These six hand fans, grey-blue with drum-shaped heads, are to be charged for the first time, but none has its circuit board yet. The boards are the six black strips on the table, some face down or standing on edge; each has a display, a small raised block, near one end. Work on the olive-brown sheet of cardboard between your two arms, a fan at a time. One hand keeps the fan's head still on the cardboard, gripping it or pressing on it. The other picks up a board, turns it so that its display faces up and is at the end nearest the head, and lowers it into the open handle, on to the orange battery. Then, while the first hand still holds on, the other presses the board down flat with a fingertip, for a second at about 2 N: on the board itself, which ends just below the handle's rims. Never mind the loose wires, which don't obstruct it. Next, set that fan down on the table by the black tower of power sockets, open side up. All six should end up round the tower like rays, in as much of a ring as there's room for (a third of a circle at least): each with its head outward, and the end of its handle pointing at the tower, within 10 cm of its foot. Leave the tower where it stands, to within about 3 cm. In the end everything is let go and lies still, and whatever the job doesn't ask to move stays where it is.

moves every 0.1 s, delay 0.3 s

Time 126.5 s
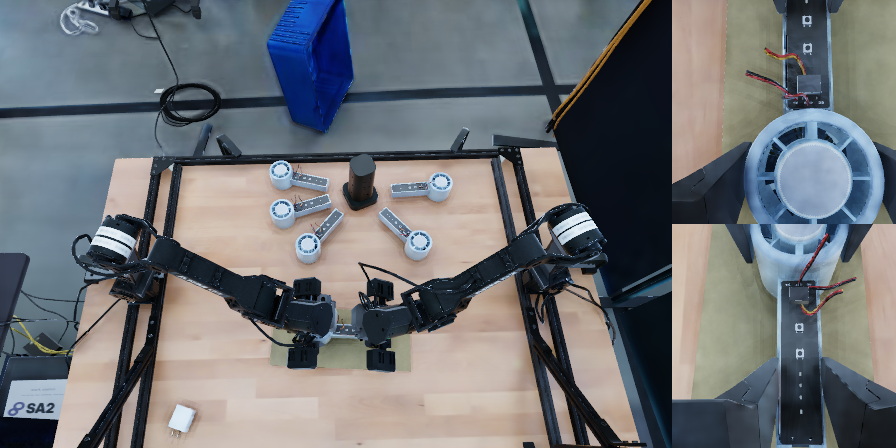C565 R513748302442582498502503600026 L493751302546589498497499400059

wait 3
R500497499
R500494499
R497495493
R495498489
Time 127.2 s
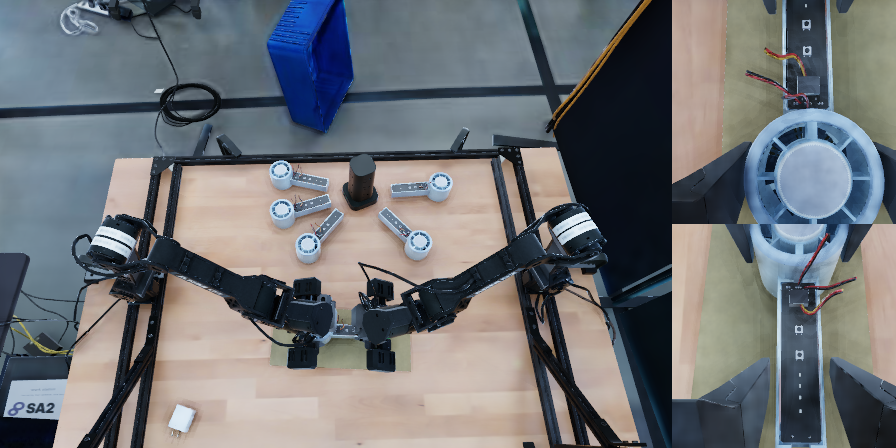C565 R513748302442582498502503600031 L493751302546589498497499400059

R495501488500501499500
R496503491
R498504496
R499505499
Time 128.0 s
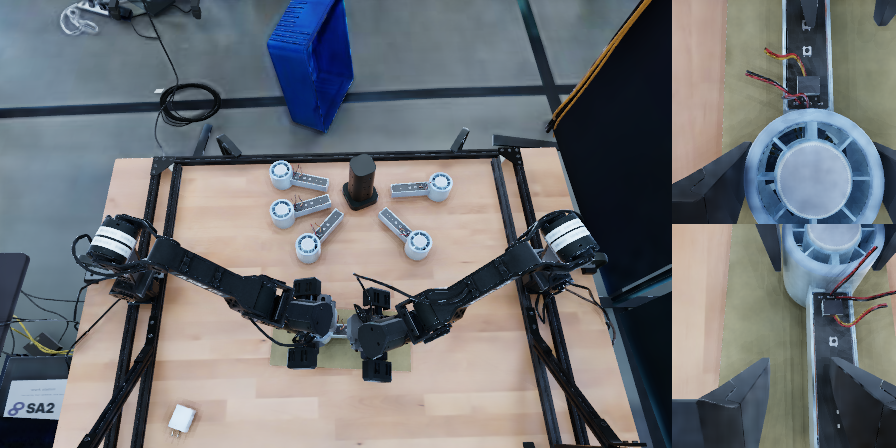C565 R511748297443582499502503600031 L493751302546589498497499400059

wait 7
R504494500
R508489501
R526479502
R541471502500501500500
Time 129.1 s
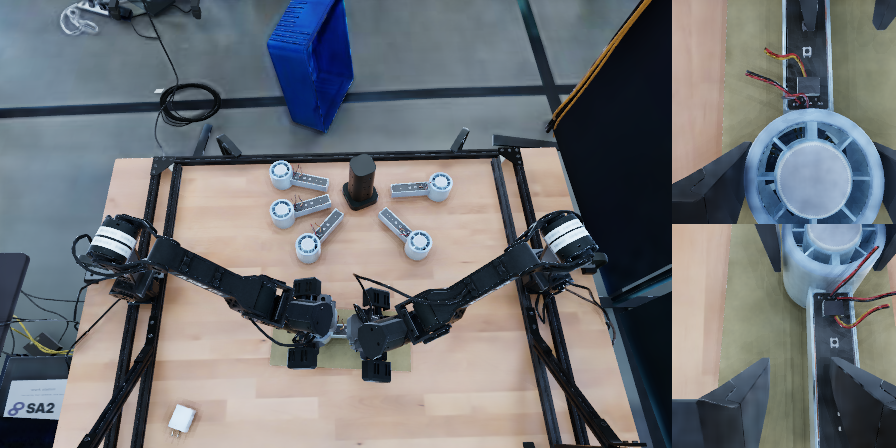C565 R511748297443582499502503600031 L493751302546589498497499400059

R553471504 L501491503500497500490
R557474505 L502481506500494500490
R555477505 L509475521499479499490
R550478504499499501500 L515472534499465498490
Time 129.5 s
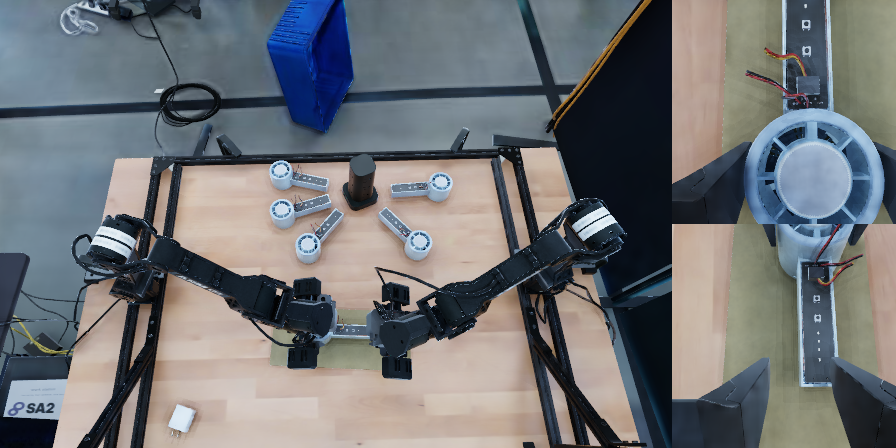C565 R523740298444583500503503600031 L493751303545589498497499400059

R531485503 L520484547500452498490
R515492501 L521498553500447498490
R504496501 L522505556500444498490
R501497500 L522504556500444498490
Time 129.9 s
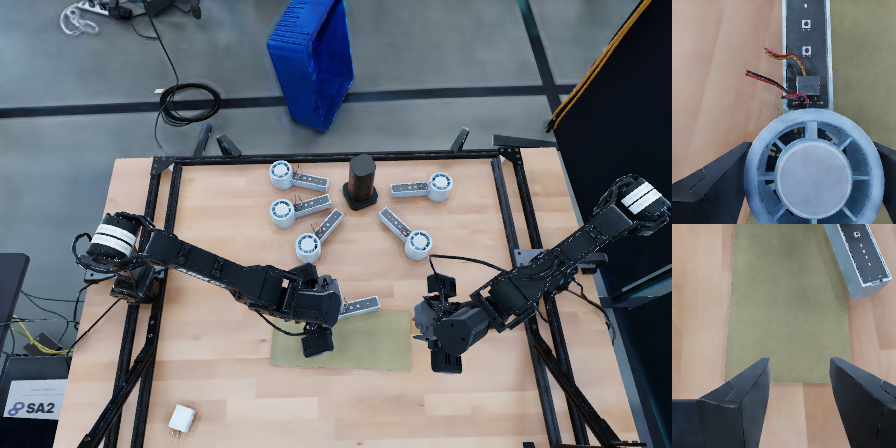C565 R544732299444583499502503600031 L497743313544589514531500405059

L519504548500451499490
R499498499 L516506542500457499490
R499498499 L510509526500473499490
R499497499 L506510513500485499490
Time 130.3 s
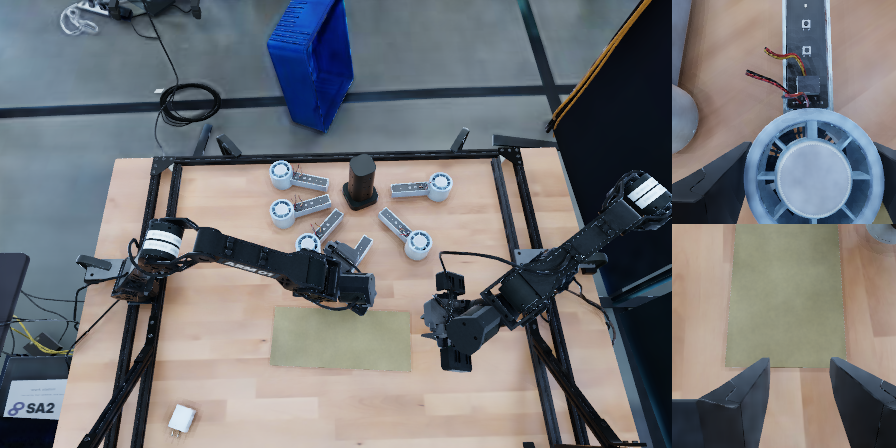C565 R546730300444583499502503600031 L504745334522588542588500453059

R499498500 L503509503500496500490
L502506501
L501501500500500498521
L500499500500500499521
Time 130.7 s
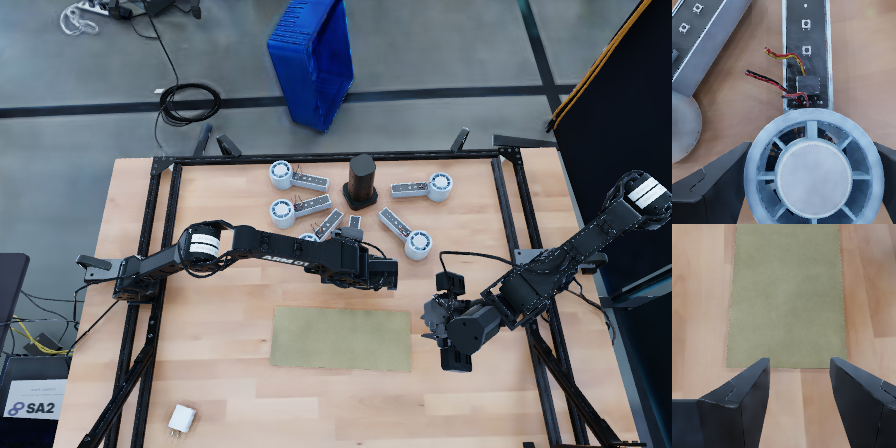C565 R546730300444583499502503600031 L507750344507588548599501485059

L501498500500500500517
L501497500
L501498500
hold
